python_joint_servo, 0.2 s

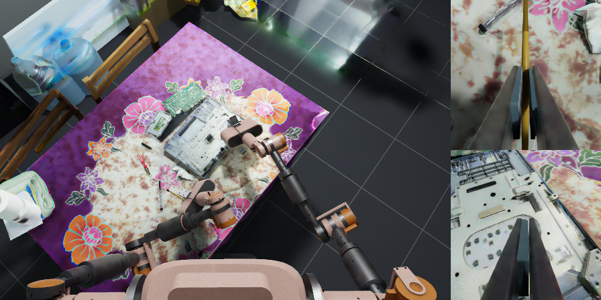R joints 138 -97 -120 -50 17 45 0, 683 -16 42, 69 35 -64, 46 -89 1, 0. L joints -105 -107 159 -96 16 135 -117, 352 145 77, 19 41 -89, 85 -52 -5, 5. Camera 50 -18 1307, 38 2 -93, -1 -100 -2
right.servo_j([2.405, -1.701, -2.092, -0.875, 0.291, 0.787, 0.007])
right.gripper.move(0.000)
left.servo_j([-1.831, -1.864, 2.779, -1.682, 0.273, 2.357, -2.044])
left.gripper.move(0.005)

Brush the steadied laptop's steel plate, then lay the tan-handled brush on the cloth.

right.servo_j([2.405, -1.701, -2.092, -0.872, 0.293, 0.793, 0.006])
left.servo_j([-1.924, -1.822, 2.759, -1.681, 0.142, 2.263, -1.815])
left.gripper.move(0.000)
